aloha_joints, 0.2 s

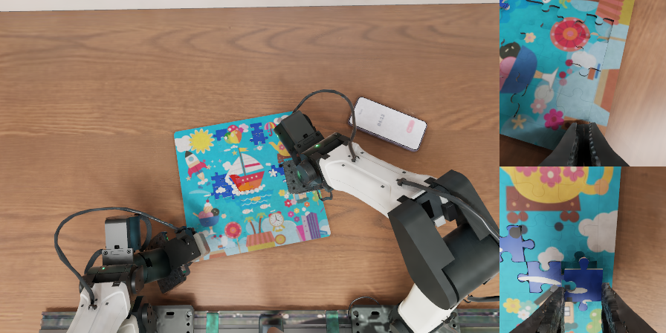R joints 34 106 59 -34 7 21, 299 -82 30, 19 -2 -98, 18 -98 6, 26. L joints 2 55 4 -21 39 61, 138 157 20, 28 -60 -75, -90 -43 1, 0. Camera 27 30 890, 33 1 -95, 0 -100 -2
[0.043, 0.955, 0.074, -0.374, 0.673, 1.063, 0.00, 0.586, 1.857, 1.034, -0.594, 0.114, 0.373, 0.27]

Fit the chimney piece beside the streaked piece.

[0.035, 0.966, 0.064, -0.402, 0.620, 1.062, 0.00, 0.587, 1.859, 1.036, -0.592, 0.119, 0.376, 0.24]
